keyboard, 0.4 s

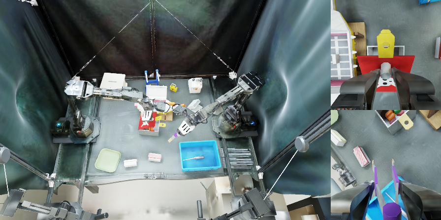R 98 1135 562, -44 90 4, 62 27 73, 34. L -73 1191 684, 25 97 -3, -9 0 -100, 18. Camera 1340, 1 85 53, 100 -1 0

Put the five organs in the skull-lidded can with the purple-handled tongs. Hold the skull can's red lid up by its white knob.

R> d32 s39 i7 q15 j1 x3 L> d17 f29 s1 i1 j15 x4
